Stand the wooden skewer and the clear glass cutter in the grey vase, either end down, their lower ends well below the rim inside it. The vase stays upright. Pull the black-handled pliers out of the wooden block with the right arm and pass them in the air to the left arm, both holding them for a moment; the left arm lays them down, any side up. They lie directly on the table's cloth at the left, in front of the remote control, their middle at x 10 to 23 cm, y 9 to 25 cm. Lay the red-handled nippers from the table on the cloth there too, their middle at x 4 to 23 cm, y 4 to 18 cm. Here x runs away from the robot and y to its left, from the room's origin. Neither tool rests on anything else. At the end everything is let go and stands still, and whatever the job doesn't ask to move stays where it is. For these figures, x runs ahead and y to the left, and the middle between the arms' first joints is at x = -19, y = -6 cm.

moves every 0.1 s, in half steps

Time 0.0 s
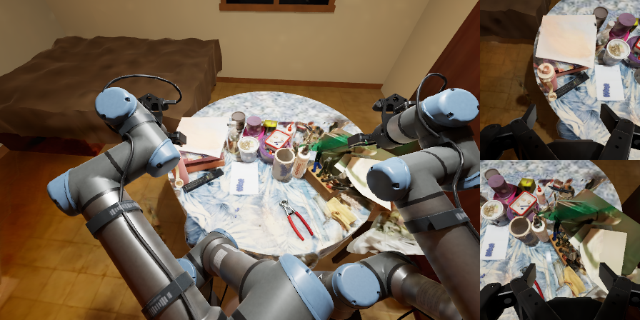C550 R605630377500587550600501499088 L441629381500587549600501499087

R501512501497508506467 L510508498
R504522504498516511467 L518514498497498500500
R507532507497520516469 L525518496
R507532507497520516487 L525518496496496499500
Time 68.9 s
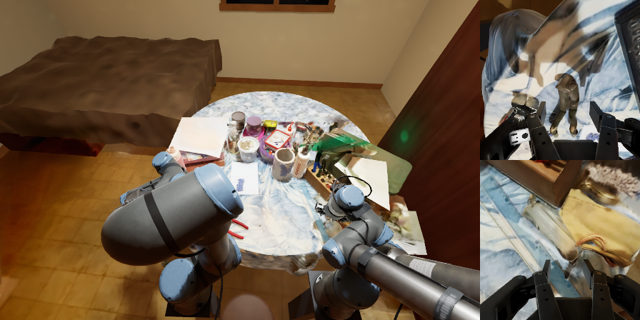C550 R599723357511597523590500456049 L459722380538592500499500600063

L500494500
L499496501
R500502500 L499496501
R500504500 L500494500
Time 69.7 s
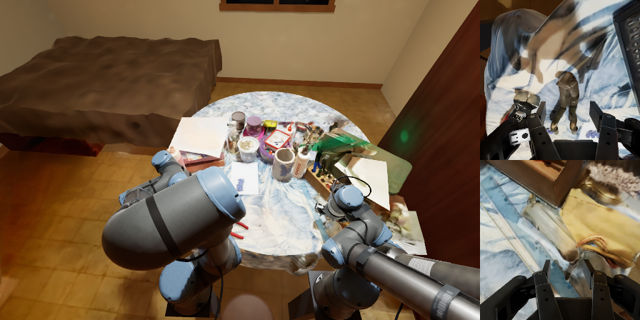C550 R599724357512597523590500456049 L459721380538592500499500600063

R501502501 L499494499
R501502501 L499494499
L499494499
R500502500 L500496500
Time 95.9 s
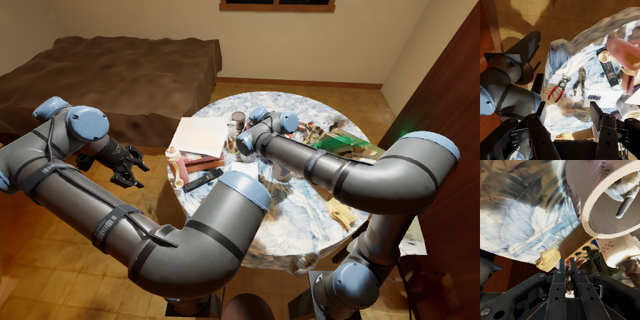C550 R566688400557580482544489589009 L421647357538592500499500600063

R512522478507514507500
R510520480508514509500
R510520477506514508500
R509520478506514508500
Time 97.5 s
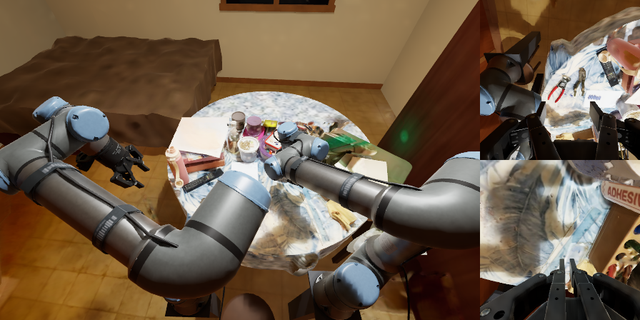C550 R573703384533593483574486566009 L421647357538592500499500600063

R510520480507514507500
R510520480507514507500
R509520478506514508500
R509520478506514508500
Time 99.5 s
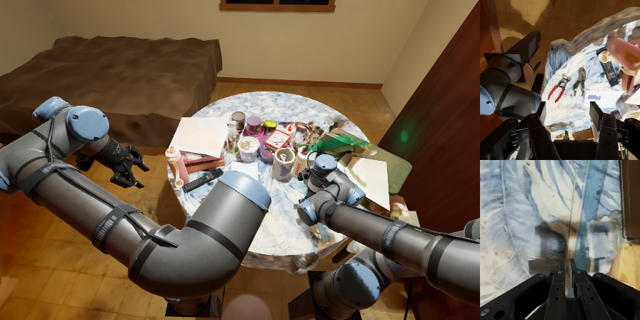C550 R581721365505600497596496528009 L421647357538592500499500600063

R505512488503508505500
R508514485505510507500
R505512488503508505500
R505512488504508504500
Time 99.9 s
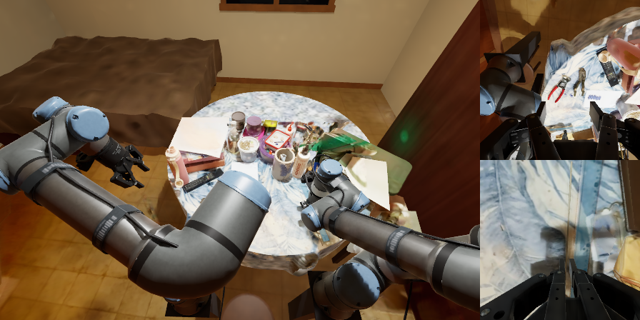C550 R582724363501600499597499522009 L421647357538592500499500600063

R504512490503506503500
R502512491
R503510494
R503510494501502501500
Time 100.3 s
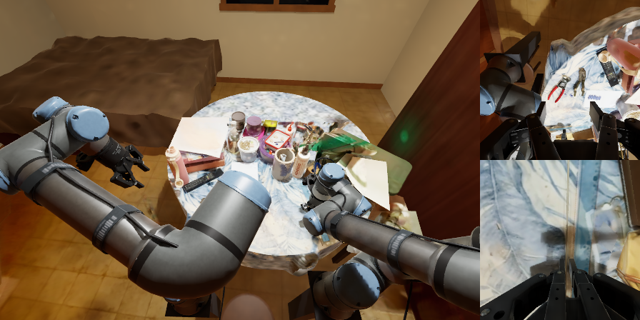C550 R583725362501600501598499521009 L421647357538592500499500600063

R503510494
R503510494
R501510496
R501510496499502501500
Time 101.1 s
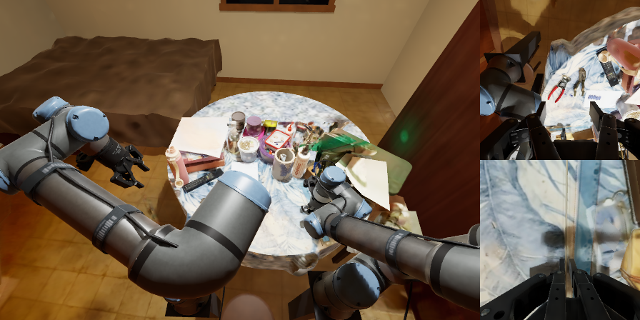C550 R583728361500600501598500519009 L421647357538592500499500600063

R500506497
R500506497
R501508496
R500508497
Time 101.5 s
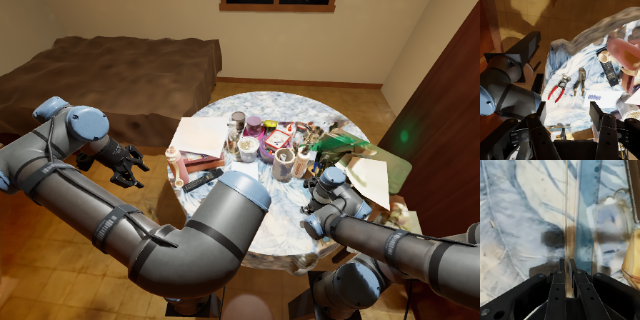C550 R583729360500600501598500519009 L421647357538592500499500600063

R500506497
R501506499
R501506499
R501508499
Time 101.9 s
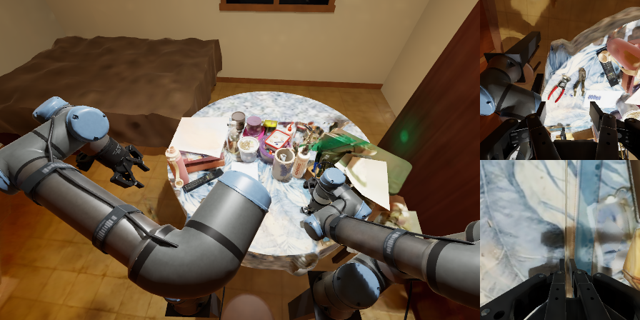C550 R583730360500600501598500519009 L421647357538592500499500600063

R500506497
R500504497
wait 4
R500502500
R500504500
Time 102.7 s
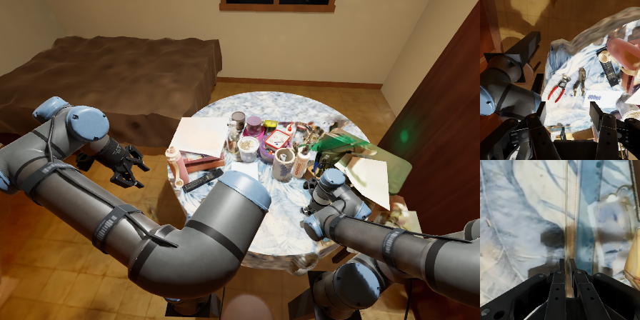C550 R583730360500600501598500519009 L421647357538592500499500600063

hold
R500502500
R500502500
R499504499
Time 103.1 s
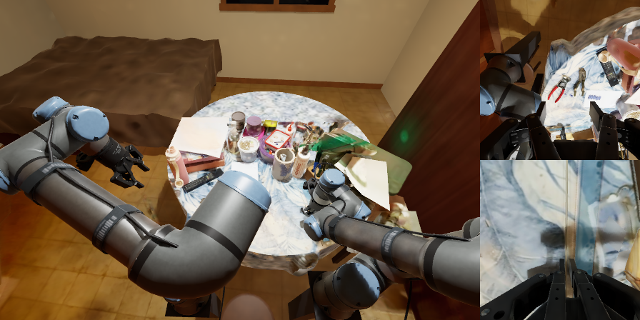C550 R583731360500600501598500519009 L421647357538592500499500600063

R499504499
hold
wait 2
R500502500
hold
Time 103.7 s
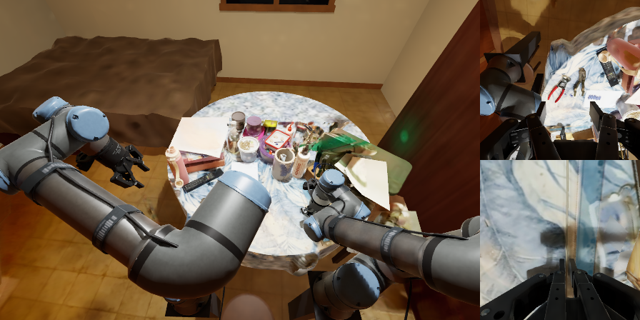C550 R583731360500600501598500519009 L421647357538592500499500600063

hold
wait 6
R500502500
hold
hold
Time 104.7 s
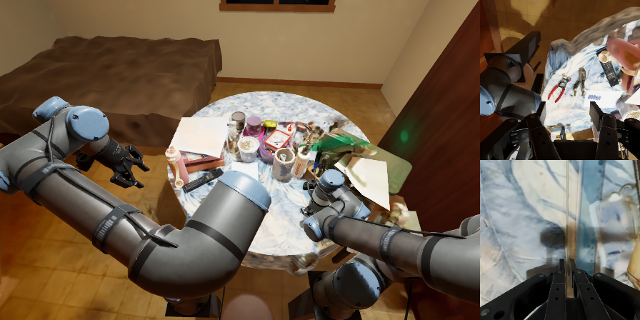C550 R583732360500600501598500519009 L421647357538592500499500600063

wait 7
R499502501
hold
hold
hold
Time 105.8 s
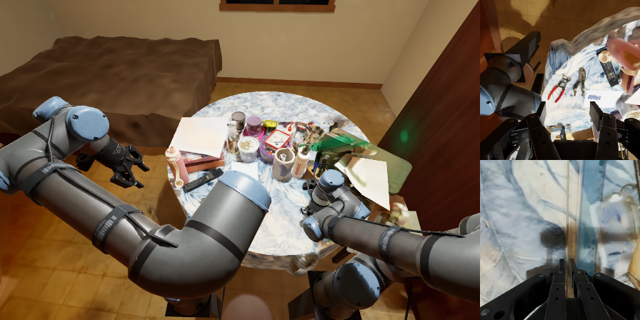C550 R583732360500600501598500519009 L421647357538592500499500600063

hold
R500498500
R501496499
R501494499
R500494500
hold
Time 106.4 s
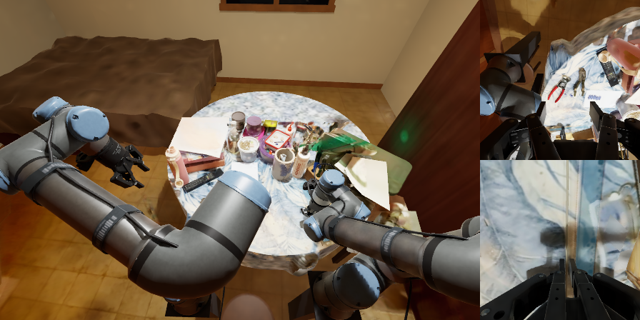C550 R583731360500600500598500519009 L421647357538592500499500600063

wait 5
R499502501
R500504500
R500506500
R501504499
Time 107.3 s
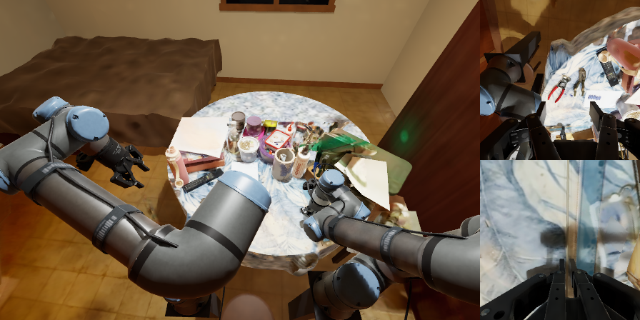C550 R583731360499600501598500519009 L421647357538592500499500600063

hold
hold
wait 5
R500500500500500500491
R500500500500500500491
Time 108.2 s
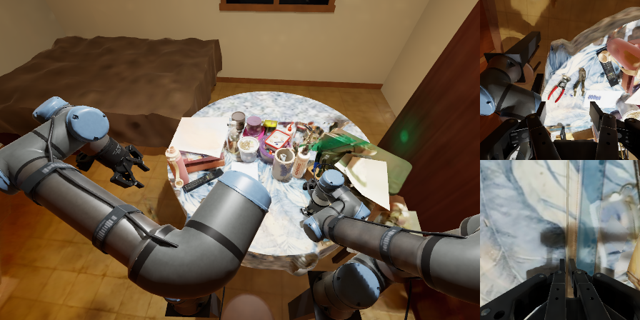C550 R583732360500600501598500519005 L421647357538592500499500600063

R500500500500500500492
hold
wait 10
R501484499
R501470496
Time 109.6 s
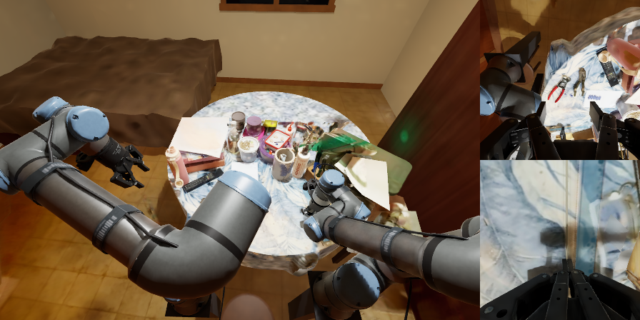C550 R583730359500600500598500519002 L421647357538592500499500600063

R500438494
R498418493
R497394492
R495386490
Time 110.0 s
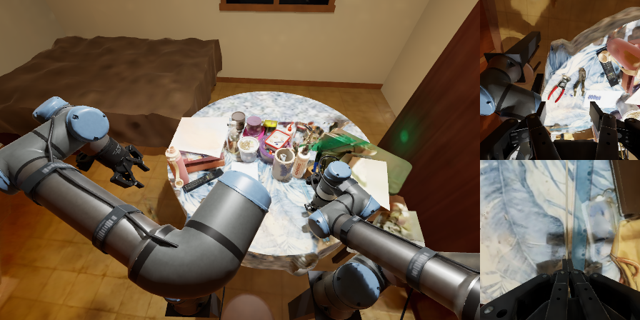C550 R584715358500600500598500519002 L421647357538592500499500600063

R491382498500498500498
R489384506500494500498
R486390522499488499498
R482396532496484499498
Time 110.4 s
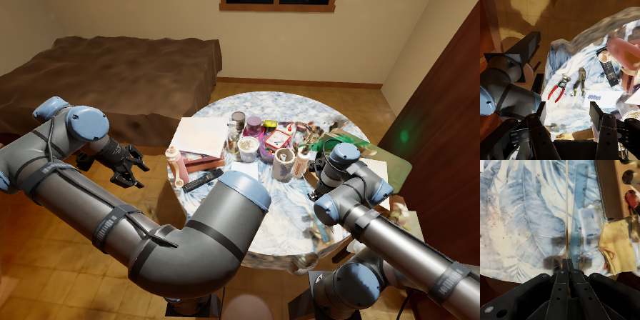C550 R582694360500600500597500524002 L421647357538592500499500600063

R476402551493478496498
R474408560493476496498
R471410571493472496498
R470412575493470496498
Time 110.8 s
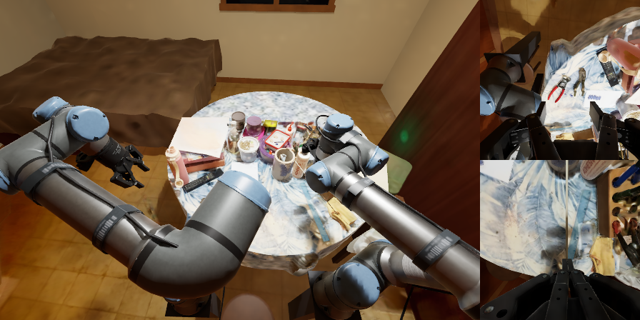C550 R577677371503600495592499539002 L421647357538592500499500600063

R469412577491468495498
R469414577491470495498
R470414575491470495498
R469414577491470495498
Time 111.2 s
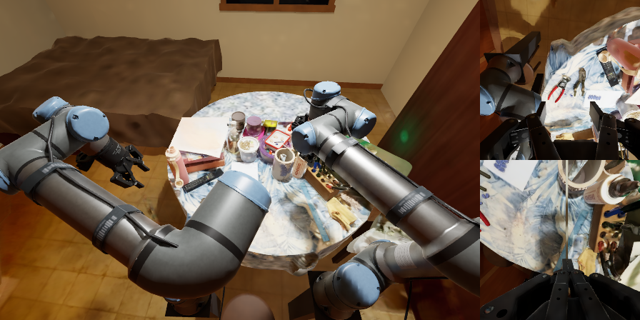C550 R571661385508599490583499556002 L421647357538592500499500600063

R469414577491468495498
R469414577491470495498
R479446548494480497498
R491478519499492499498
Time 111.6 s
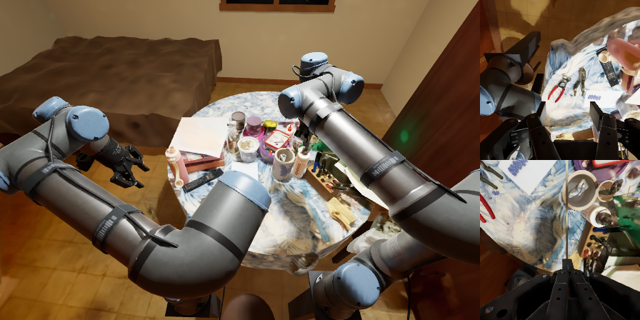C550 R566649396512598487573500569002 L421647357538592500499500600063

hold
hold
hold
hold
R499498507494494486498
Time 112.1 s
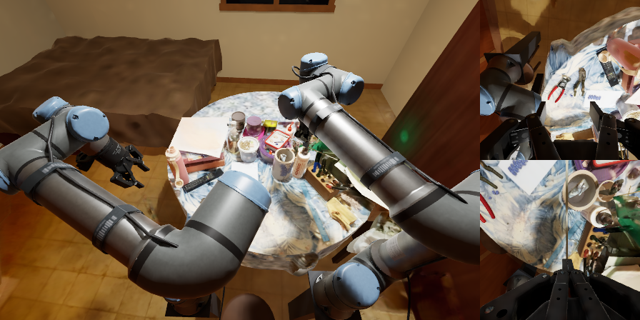C550 R567649396513598487572499569002 L421647357538592500499500600063

R498496514489486474498
R497496521484482464498
R497498521485482465498
R497500521484482464498
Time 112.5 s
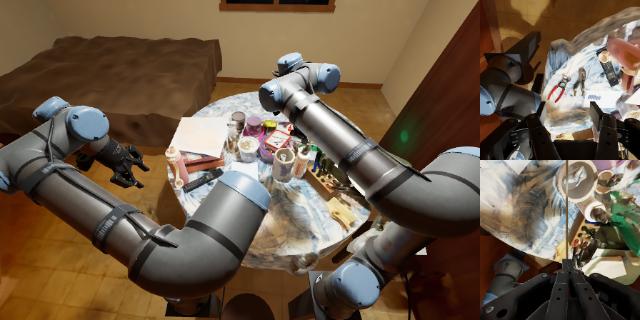C550 R566648400534592481564492577002 L421647357538592500499500600063

R497500521485482463498
R497498521485482463498
R496498523487482464498
R496498523485482465498
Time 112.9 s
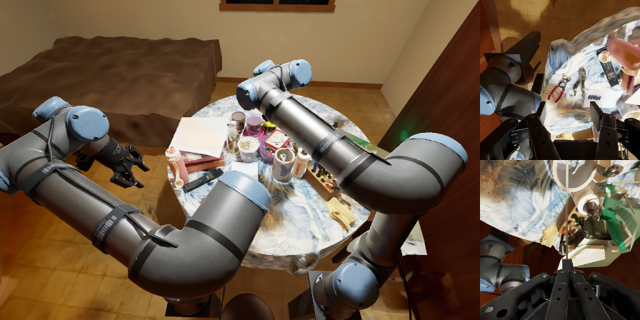C550 R566647403557579479551486585002 L421647357538592500499500600063

R496498523484482464498
R497496521484482464498
R496498523484482464498
R496498523485482465498
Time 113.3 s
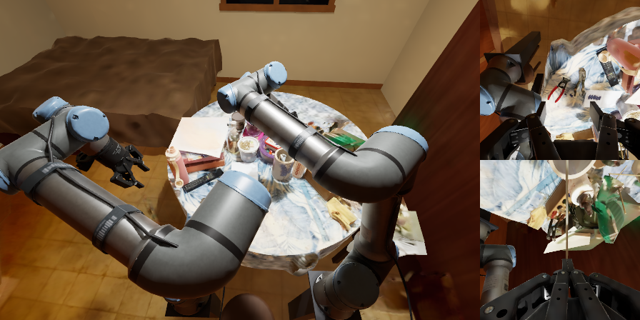C550 R565647407576562479538485591002 L421647357538592500499500600063

R496498523487482464498
R496496523487482464498
R496496523485482463498
R494498522484482464498
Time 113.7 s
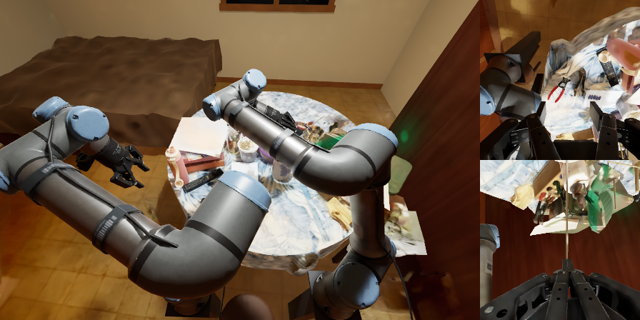C550 R565646411590541484523486596002 L421647357538592500499500600063

R494498522484482464498
R493498523485484465498
R494498524485484465498
R495502520487484470498
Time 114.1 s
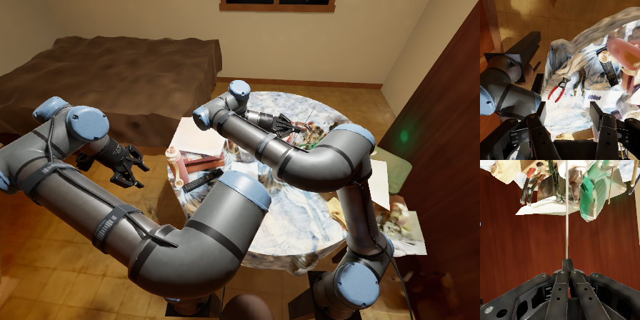C550 R564645415598518491510492599002 L421647357538592500499500600063

R495506517489486474498
R496514513492490479498
R495520512493494483498
R497526506497496492498
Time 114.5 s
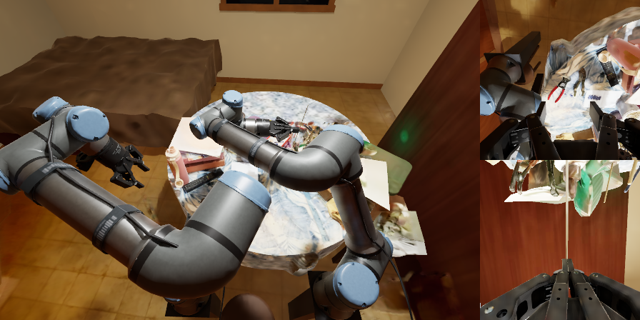C550 R563647418600506497504496600002 L421647357538592500499500600063

R497530503
R499532501
R497532503
R497534503
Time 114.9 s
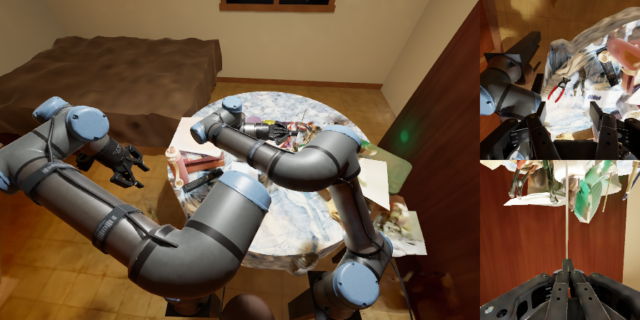C550 R563653418600505497503496600002 L421647357538592500499500600063

R499534501
R499534501
R499534501
R499534501
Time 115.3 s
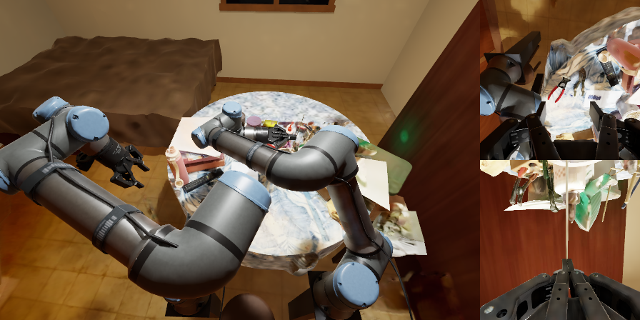C550 R563659418600505497503496600002 L421647357538592500499500600063

R499534501
R499534501
R499534501
R499534501
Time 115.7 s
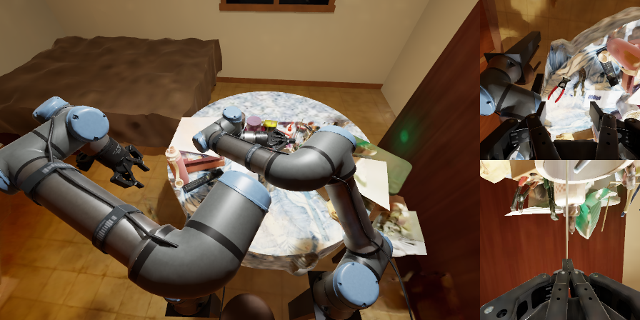C550 R563664418600505497503496600002 L421647357538592500499500600063

R499534501
R499534501
R499534501
R499534501
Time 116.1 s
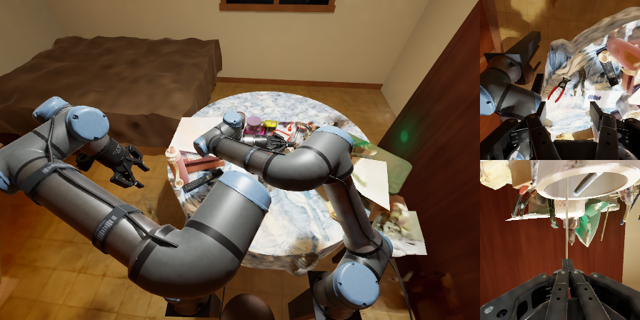C550 R562670419600505497503496600002 L421647357538592500499500600063

R500534503
R500534503
R499534501
R499534501
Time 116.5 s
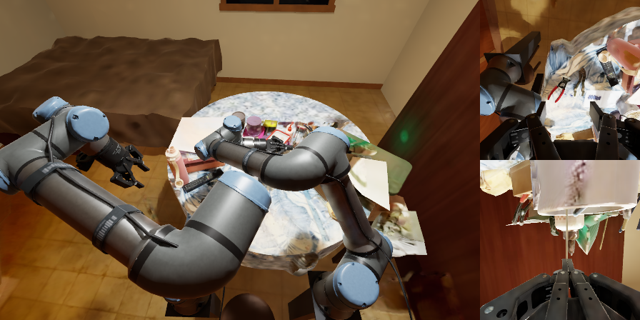C550 R562676419600505497503496600002 L421647357538592500499500600063

R499534501
R499532501
R500530500
R500526500
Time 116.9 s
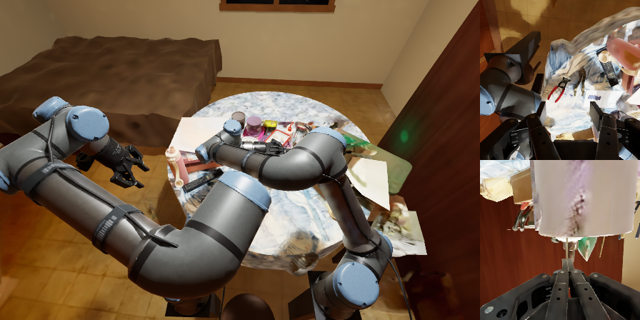C550 R562681419600505497503496600002 L421647357538592500499500600063

R500522500
R500516500
R500512500
R500506500499500499538
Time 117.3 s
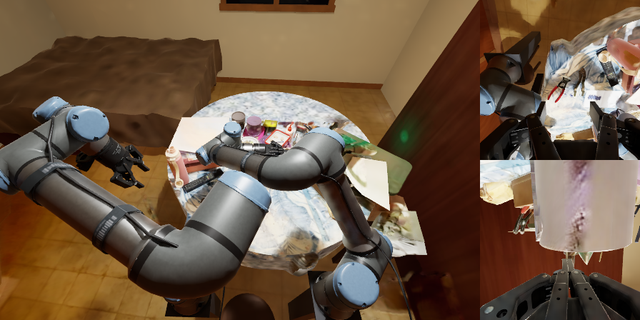C550 R562684419600505497503496600002 L421647357538592500499500600063

R500504500499500499538
R500502500499500499537
R500502500499500499523
R500502500500500500510
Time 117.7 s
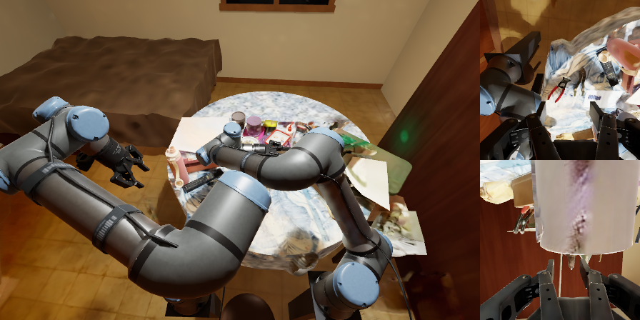C550 R562684419600505497503496600040 L421647357538592500499500600063

hold
hold
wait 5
R496494502
R492490500
